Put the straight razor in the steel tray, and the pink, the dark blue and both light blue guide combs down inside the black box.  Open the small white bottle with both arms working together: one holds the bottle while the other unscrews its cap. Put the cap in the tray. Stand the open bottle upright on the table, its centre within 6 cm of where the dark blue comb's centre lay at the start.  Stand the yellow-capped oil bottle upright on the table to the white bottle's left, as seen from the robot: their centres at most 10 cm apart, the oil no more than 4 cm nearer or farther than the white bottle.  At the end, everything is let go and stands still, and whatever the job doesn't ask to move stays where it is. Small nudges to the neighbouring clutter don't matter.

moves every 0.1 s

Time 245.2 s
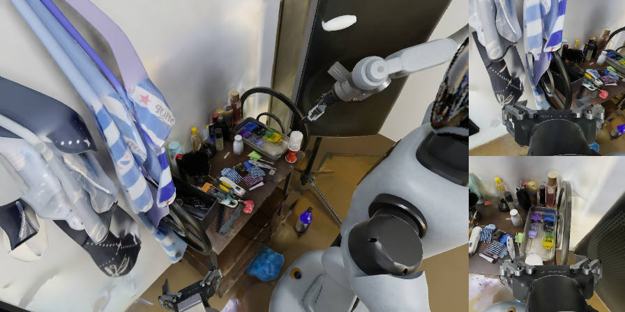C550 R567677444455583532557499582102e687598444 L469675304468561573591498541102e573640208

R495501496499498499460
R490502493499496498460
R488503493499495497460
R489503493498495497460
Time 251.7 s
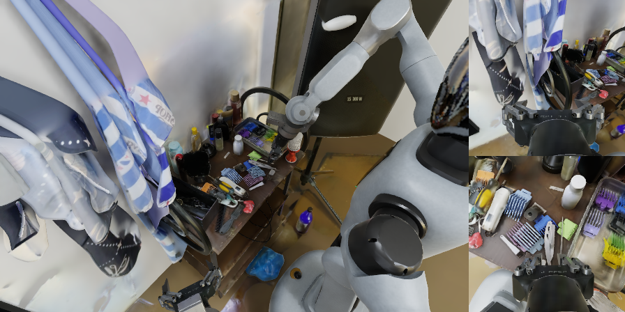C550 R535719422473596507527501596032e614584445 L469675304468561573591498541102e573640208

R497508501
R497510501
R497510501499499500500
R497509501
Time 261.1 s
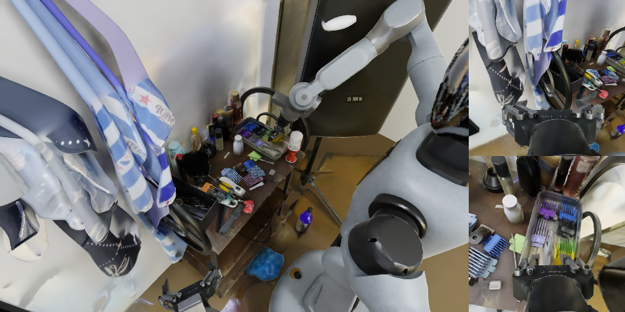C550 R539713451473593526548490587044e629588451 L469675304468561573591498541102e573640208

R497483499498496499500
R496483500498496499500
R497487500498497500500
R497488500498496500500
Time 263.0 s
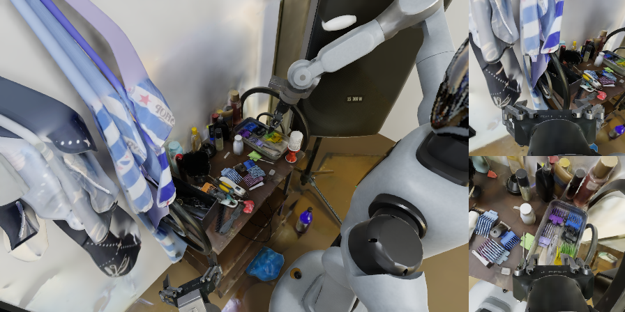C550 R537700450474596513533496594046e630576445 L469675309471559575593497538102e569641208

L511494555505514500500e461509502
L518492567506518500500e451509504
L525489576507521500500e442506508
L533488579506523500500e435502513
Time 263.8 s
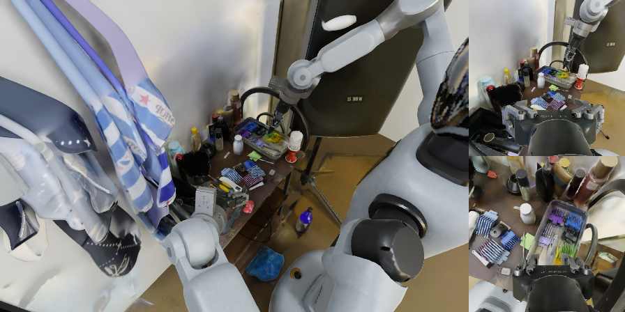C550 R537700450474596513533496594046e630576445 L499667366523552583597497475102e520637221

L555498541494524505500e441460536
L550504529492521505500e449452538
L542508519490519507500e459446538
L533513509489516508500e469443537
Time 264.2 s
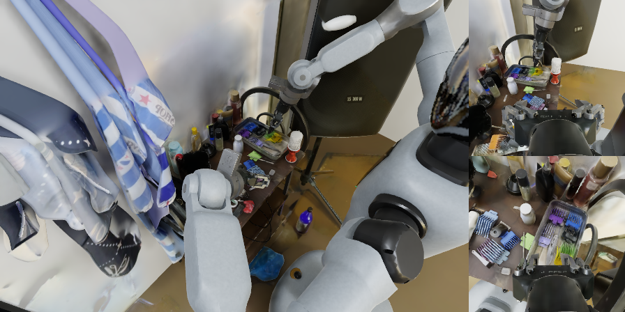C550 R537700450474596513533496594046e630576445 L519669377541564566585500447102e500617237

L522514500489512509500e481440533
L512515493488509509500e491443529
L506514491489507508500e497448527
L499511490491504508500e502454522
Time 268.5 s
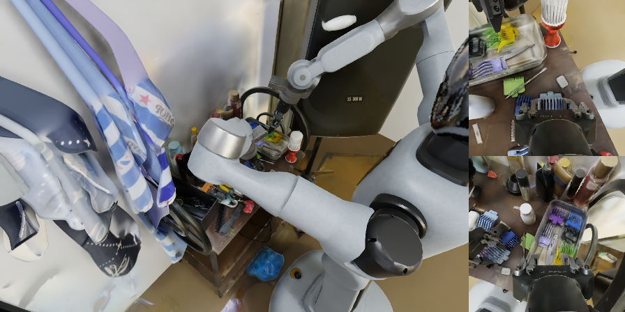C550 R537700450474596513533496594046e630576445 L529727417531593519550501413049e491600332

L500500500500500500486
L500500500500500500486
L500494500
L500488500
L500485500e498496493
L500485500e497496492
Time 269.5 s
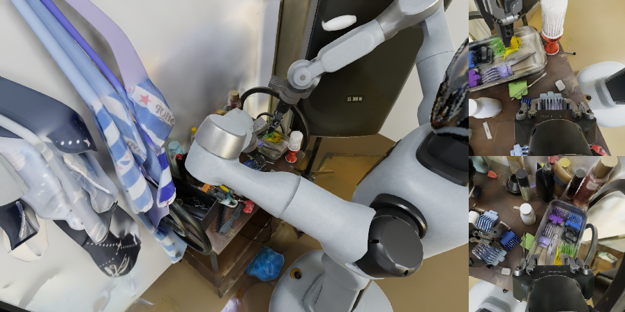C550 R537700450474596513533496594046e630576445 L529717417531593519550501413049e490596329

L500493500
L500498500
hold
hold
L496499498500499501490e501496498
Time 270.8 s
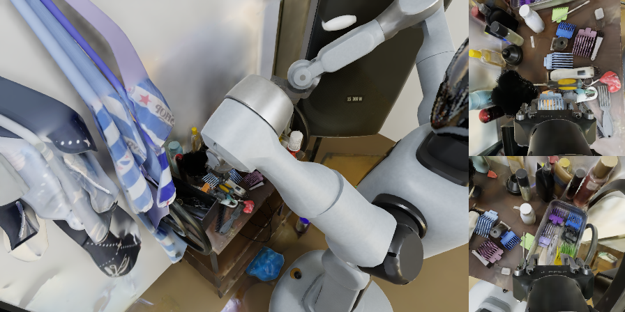C550 R537700450474596513533496594046e630576445 L479703389476592531571538441049e505561310

L446469436504482515490e527468468
L464476447503486511490e522477474
L480485467501492506490e513487484
L494495486500497501490e505495494
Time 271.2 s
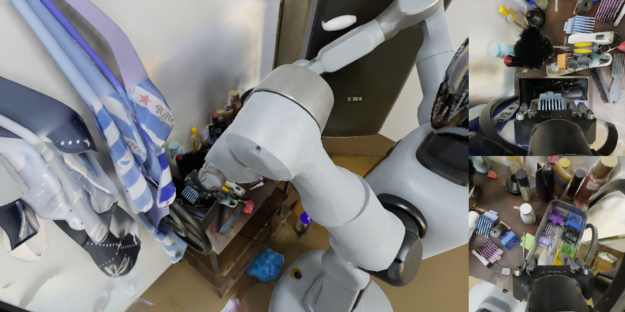C550 R537700450474596513533496594046e630576445 L464694371459587528574550455049e513552301

L499499497
hold
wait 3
L496503503
L492507506
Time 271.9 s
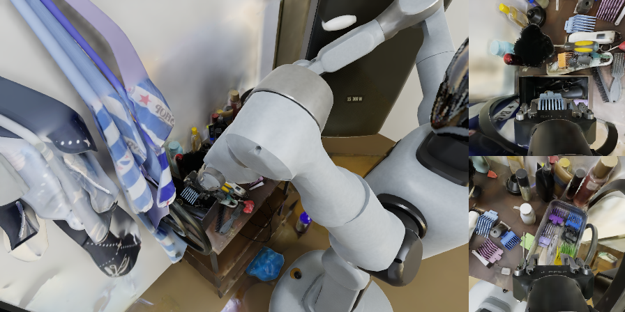C550 R537700450474596513533496594046e630576445 L464695371459587528574550455049e513553302

L490509508
L490508509
L490508509
L490508509
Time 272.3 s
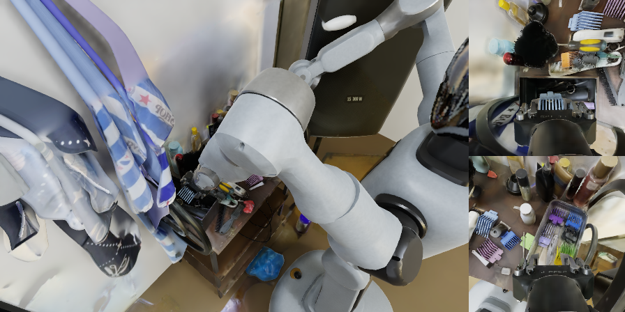C550 R537700450474596513533496594046e630576445 L460699374459587528575549455049e509556305

L494504506
L493504507
L492507508500500501490
L490509509
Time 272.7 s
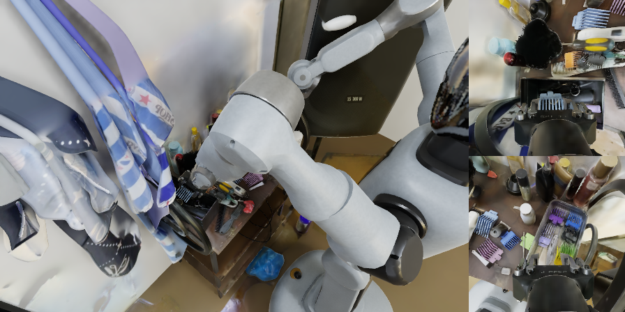C550 R537700450474596513533496594046e630576445 L457702377459587528574550455049e507558309

L491509509
L490508509
L491508509
L491509508
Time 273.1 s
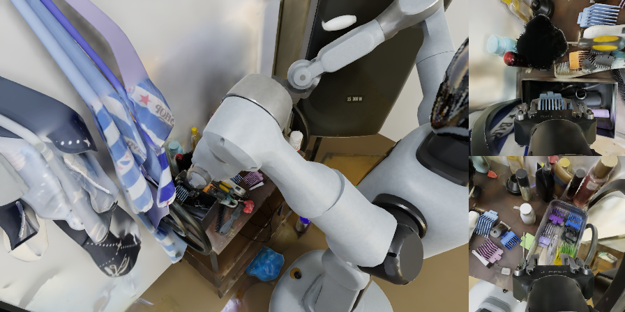C550 R537700450474596513533496594046e630576445 L454705380459587528574550456049e505562312

L491510508
L491510507
L491510508
L491510508
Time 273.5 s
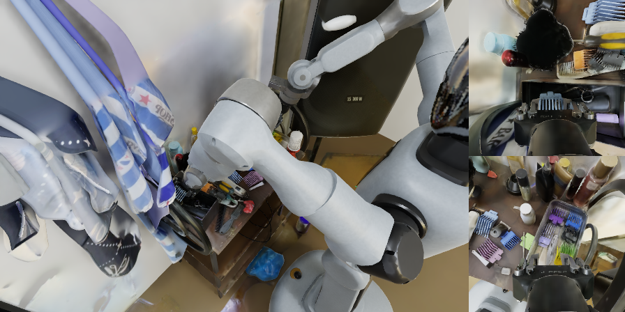C550 R537700450474596513533496594046e630576445 L450710382459587528574550456049e502566316

L491510508500499500490
L491510507
L492511506
L492512506
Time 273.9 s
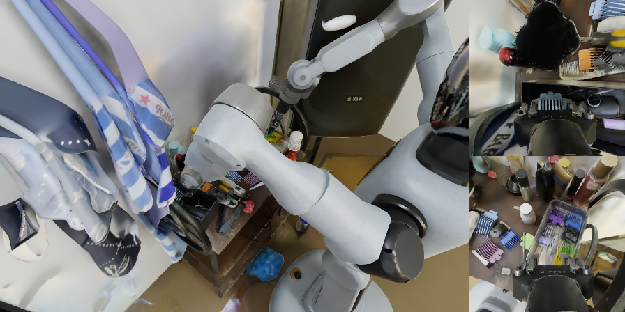C550 R537700450474596513533496594046e630576445 L447714384458587528575550457049e500570319

L492511507
L492511507
L492511506
L493511506
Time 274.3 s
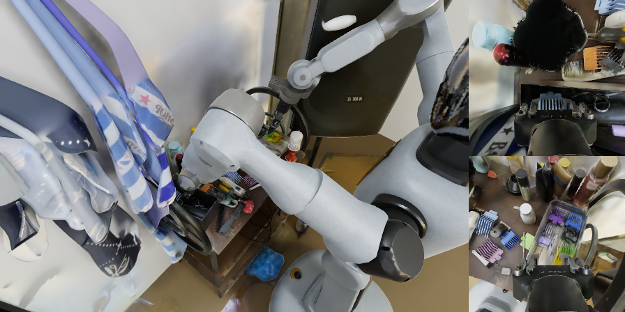C550 R537700450474596513533496594046e630576445 L444719386458587528575550457049e498575322

L493511506
L495507505e494509500
L498504502e495506497
L499501500500500500514
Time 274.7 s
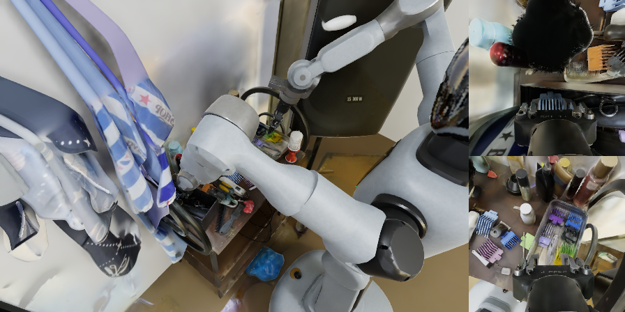C550 R537700450474596513533496594046e630576445 L442721388458586528575550456050e496578322

L499501500500500500509
L499501500500500500507
hold
hold
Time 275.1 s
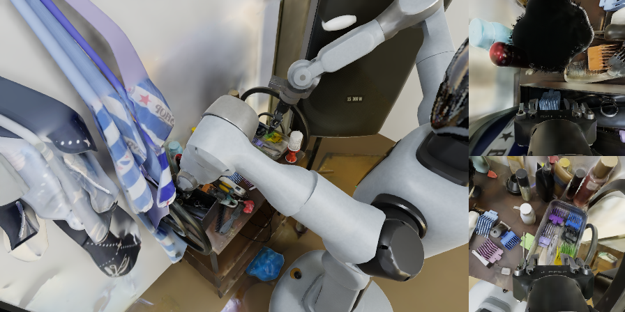C550 R537700450474596513533496594046e630576445 L442721388458586528575550456058e496578322

hold
L503495498
L506490496
L507487495
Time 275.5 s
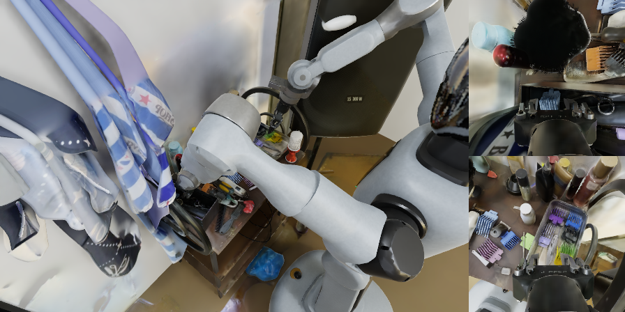C550 R537700450474596513533496594046e630576445 L444719387458586528575550456058e497576321

L507488493
L507488493
L507488494
L506490495
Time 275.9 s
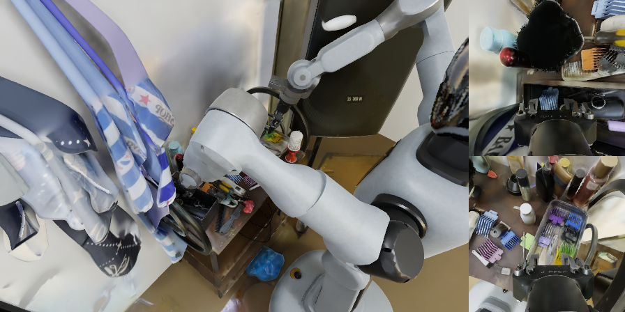C550 R537700450474596513533496594046e630576445 L446714385458586528574550456058e499571317

L507491494
L509491493
L510490493
L510490493
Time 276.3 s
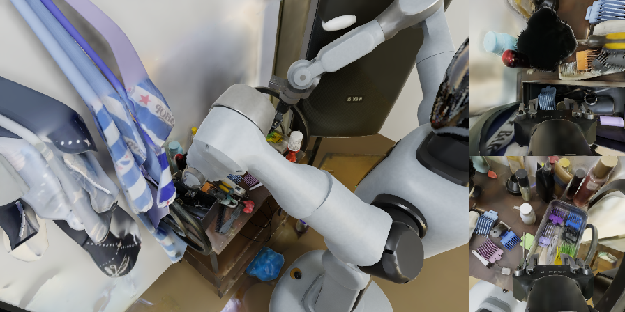C550 R537700450474596513533496594046e630576445 L450710383458586528575550456058e501567315

L510491493
L510491493
L508492493
L509493493
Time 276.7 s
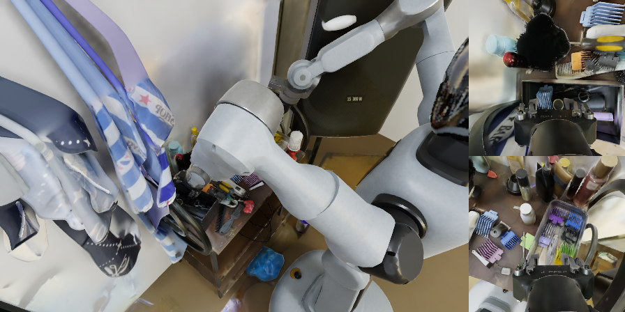C550 R537700450474596513533496594046e630576445 L453706381458586528575550456058e503564312

L511495493
L513495492
L513495492
L512495492
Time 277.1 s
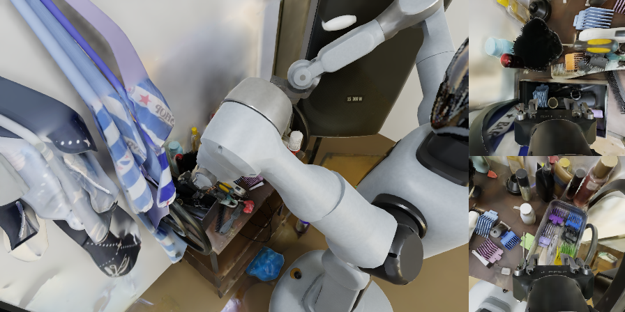C550 R537700450474596513533496594046e630576445 L458704378458586528575550456058e505561309

L511495493
L510495493
L507497496
L506494496
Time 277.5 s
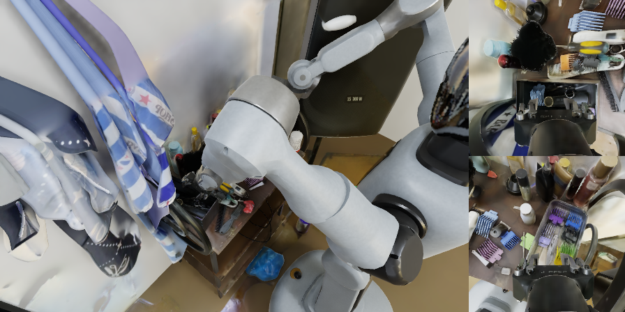C550 R537700450474596513533496594046e630576445 L461703376458587528575550456058e506559307

L506489496
L507487495
L507488495e513488497
L507488495e514488498
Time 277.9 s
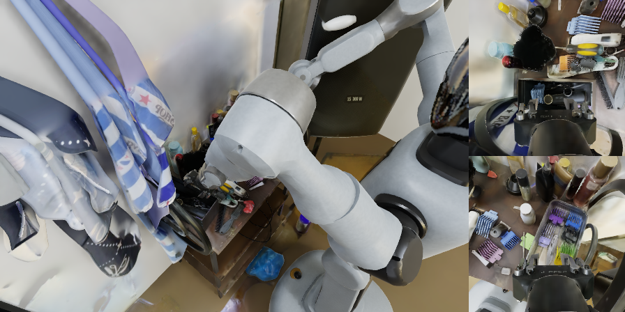C550 R537700450474596513533496594046e630576445 L464698375458586528575550456058e510555304

L507487496
L507489496
L504495498
L501499498
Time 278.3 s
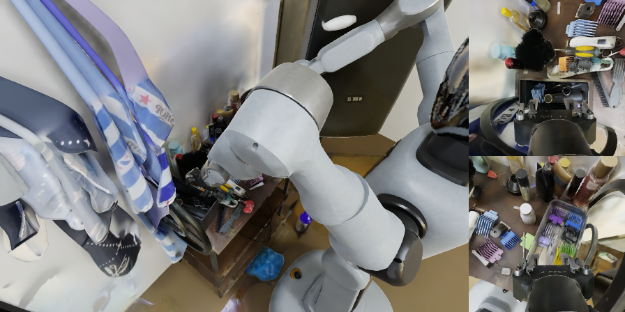C550 R537700450474596513533496594046e630576445 L466694374458586528575550456058e513552303

hold
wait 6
L503503505500502499500e499502503
L513510518499505495500e494506510
L527519535499510489500e487514519
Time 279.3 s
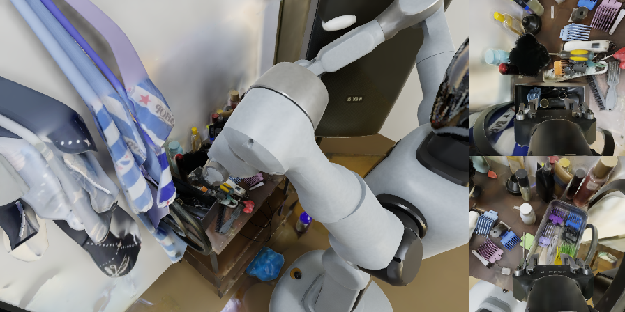C550 R537700450474596513533496594046e630576445 L471698378465589529575545451058e511555306

L538525549499515485500e482521525
L547529553498518483500e478528530
L556530552498520482500e478533532
L560528546497520481500e479537532
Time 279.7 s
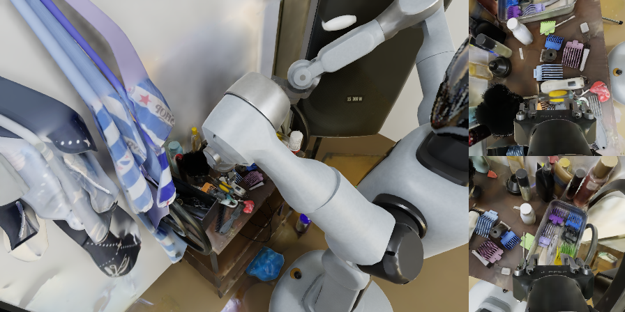C550 R537700450474596513533496594046e630576445 L494710396499596529567523430058e503566317

L559524537496520481500e480539530
L553519530496518483500e483539526
L543514521497515486500e487535521
L531509515498512489500e491527515
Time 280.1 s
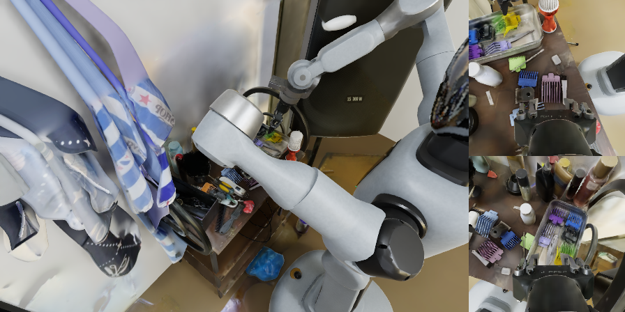C550 R537700450474596513533496594046e630576445 L516717405528594519550503414058e497580327

L516505509499507494500e495517509
L505502506e498507503
L501500503
hold
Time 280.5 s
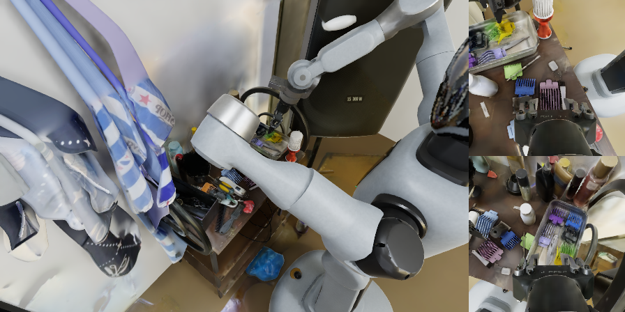C550 R537700450474596513533496594046e630576445 L519718407532593518547501412058e496583329

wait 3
L501506501500499500500
L503511503500498500500
L504514503500497500500
L503512503500497500500
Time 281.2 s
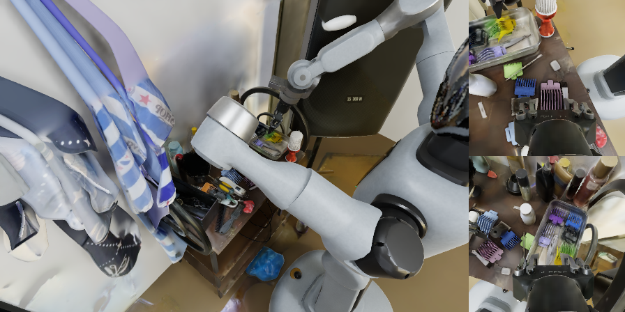C550 R537700450474596513533496594046e630576445 L520722408531593519549501413058e495586331

L504513502e494514501
L505513503e494515501
L504513503
L501508503
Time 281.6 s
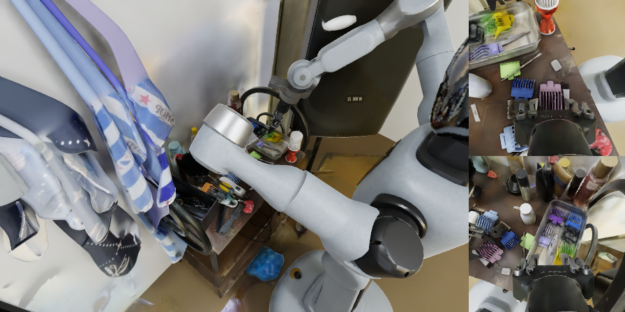C550 R537700450474596513533496594046e630576445 L521727409531593519550501413058e494591332

L501505502
L501503502
L500502501500500500477e496506497
L500501500500500500477e496505497
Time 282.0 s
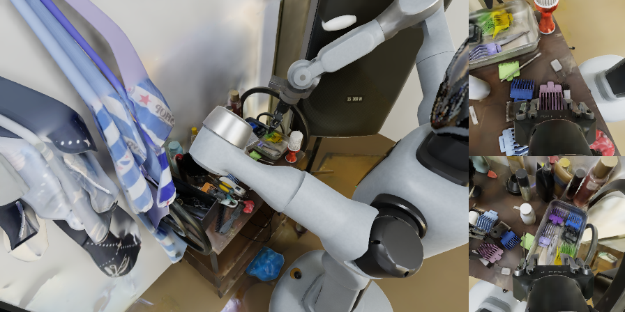C550 R537700450474596513533496594046e630576445 L522729409531593519549501413050e493592332

L499500500500499500484
L499500500500500500487
L499500500500500500487
L499500500500500500487
L500494500
L500488500
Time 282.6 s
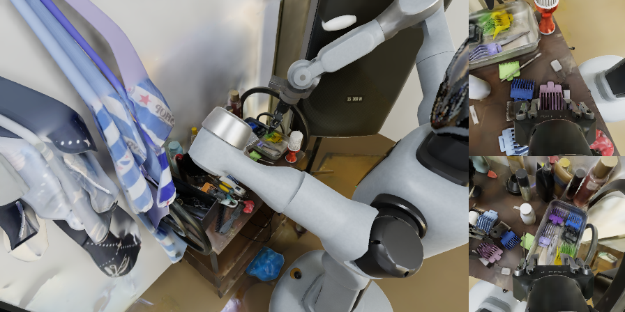C550 R537700450474596513533496594046e630576445 L522727409531593518550501413049e493592331

L499484501
L500484500
L500485500
L500485500e498495490
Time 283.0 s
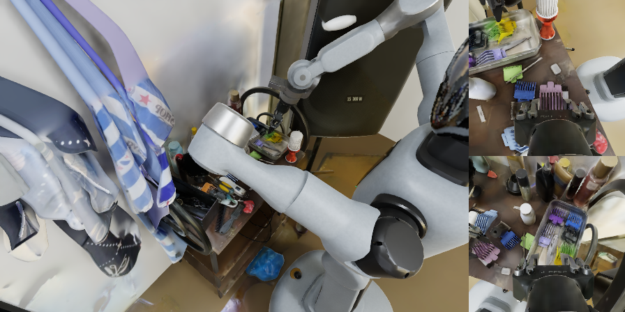C550 R537700450474596513533496594046e630576445 L522721409531593518550501413049e494588329

L500484500e497495490
L500486500
L501492501
L500498500
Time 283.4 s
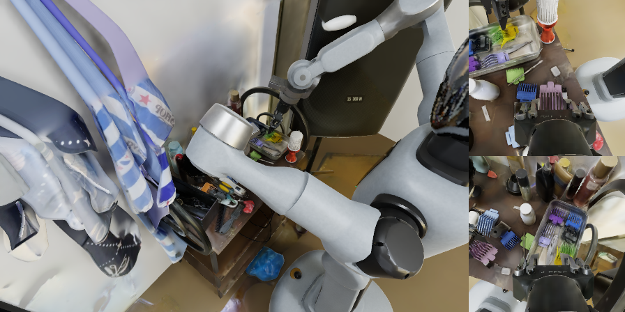C550 R537700450474596513533496594046e630576445 L522717409531593519550501413049e493586327

hold
hold
L498499499500499501490e500498498
L490498498501496503490e502492495
L479495496503493507490e504483490
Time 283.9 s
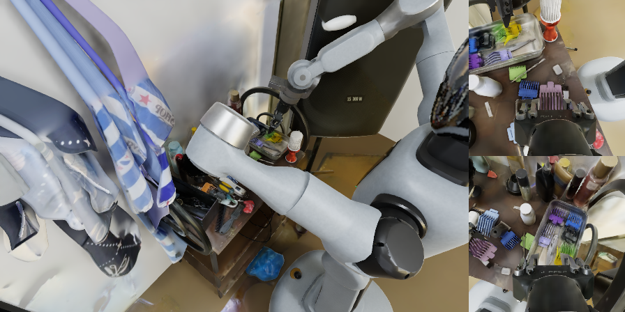C550 R537700450474596513533496594046e630576445 L518717409527594521553504415049e494584325

L467493491504490511490e506476485
L460490485505488513490e509471481
L452487478505486515490e512468477
L447483470505484517490e514467474
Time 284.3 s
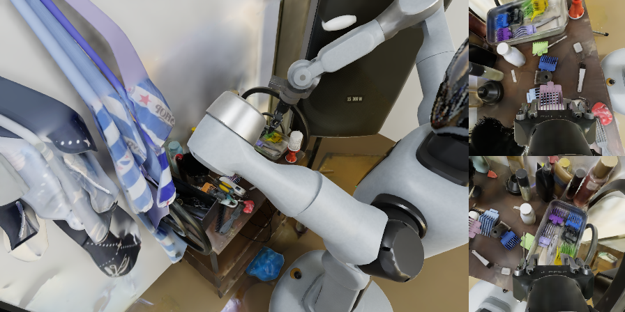C550 R537700450474596513533496594046e630576445 L499712404501595532566524429049e498573317

L445478463505484518490e516467472
L447475456504484518490e517469470
L450473452503484517490e517472470
L458473451503486516490e517476471
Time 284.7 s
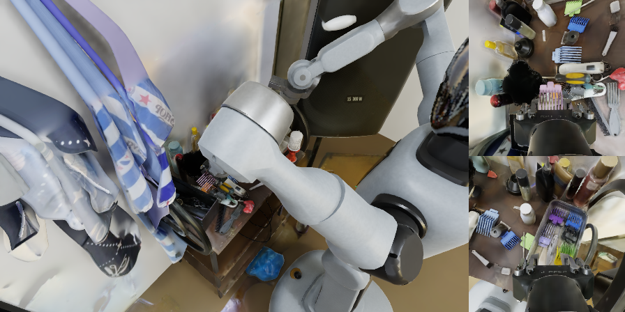C550 R537700450474596513533496594046e630576445 L475700388468588535571547448049e504561306

L465474453503488515490e516480474
L474478457501490512490e514484478
L483484466500492508490e511489483
L491490480501495505490e506494490
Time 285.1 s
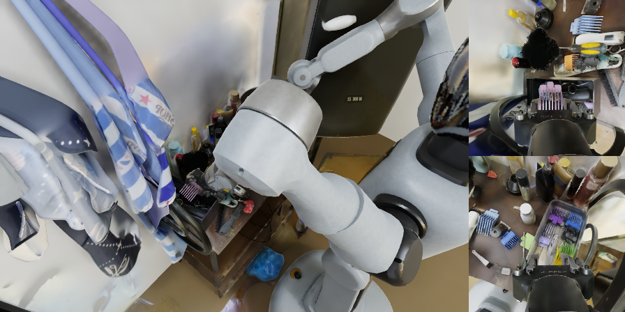C550 R537700450474596513533496594046e630576445 L464692373450580532569560459049e510555298

L497496492e503498496
L500500498
hold
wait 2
L496504501
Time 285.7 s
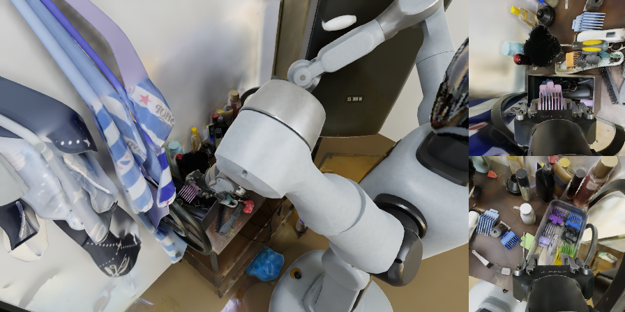C550 R537700450474596513533496594046e630576445 L463692372448580531569560460049e510554298

L493508503
L490510505e499503518
L490510506e500502520
L489509505
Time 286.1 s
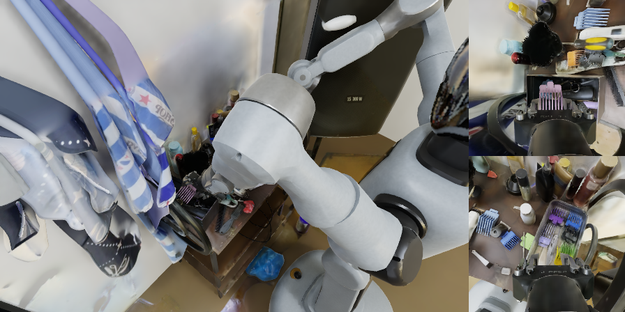C550 R537700450474596513533496594046e630576445 L460696373449580531569560460049e509556303

L490510505
L492507504
L492507505
L491508506
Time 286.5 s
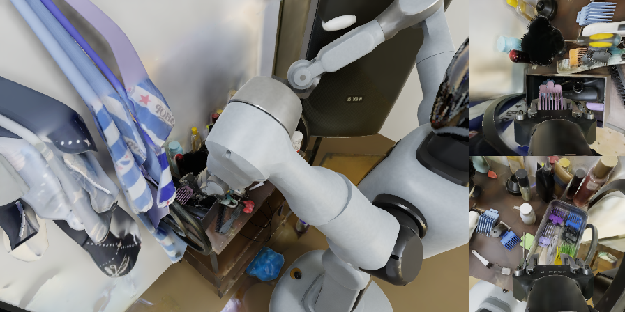C550 R537700450474596513533496594046e630576445 L457700375449580531569560460049e506559306

L490509506e496506513
L490509507e497506513
L489510506
L490510506
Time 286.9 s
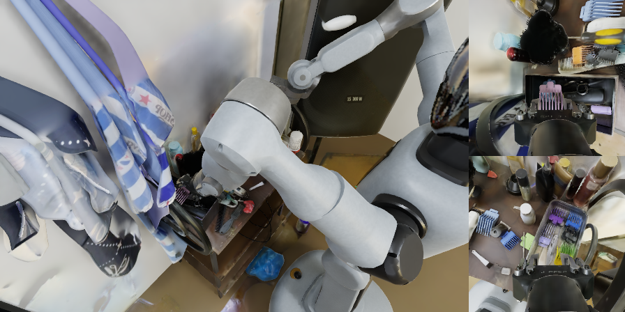C550 R537700450474596513533496594046e630576445 L453704377449580531569560460049e504562310

L493506505
L493506506
L491508506
L490510507
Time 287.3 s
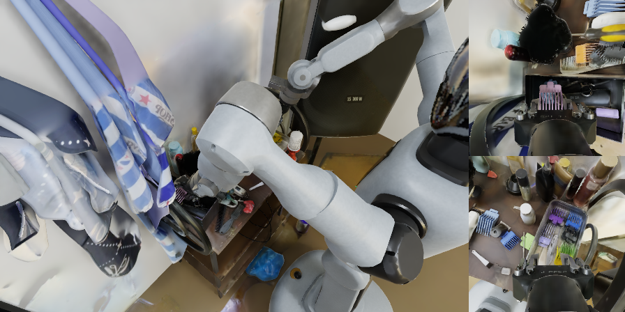C550 R537700450474596513533496594046e630576445 L450708378448580531569560460049e502565313

L490509507
L491509507
L490509507
L493507505
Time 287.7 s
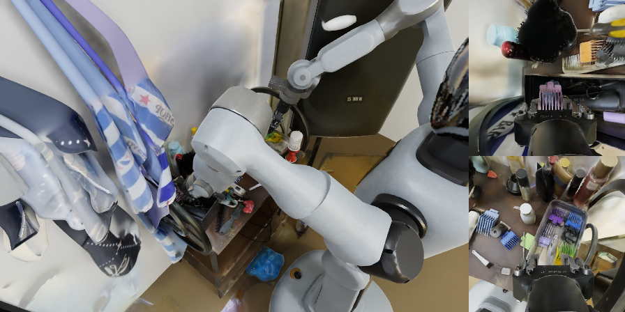C550 R537700450474596513533496594046e630576445 L446712380448580531569560460049e499569316

L493507505
L493508506
L495506505
L497502504
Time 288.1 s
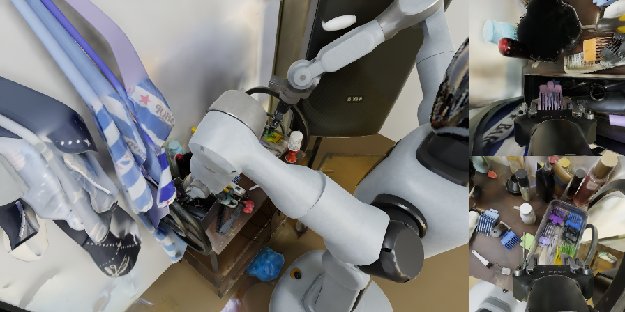C550 R537700450474596513533496594046e630575445 L444714381448580531569560460049e498572317

L499500503500501500514
L500500502500501500509
L500500502500501500507
hold
